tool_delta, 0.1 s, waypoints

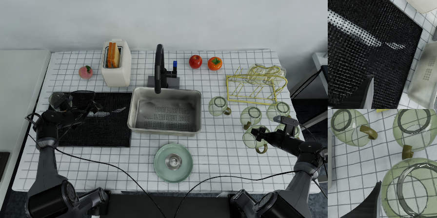R 396 784 249, -21 81 54, 94 33 -14, 85. L -333 752 336, 27 82 50, 80 -48 36, 100. Camera 937, -2 91 42, 100 2 0

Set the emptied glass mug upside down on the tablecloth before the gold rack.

R505531512496507480460 L545442506515512513501
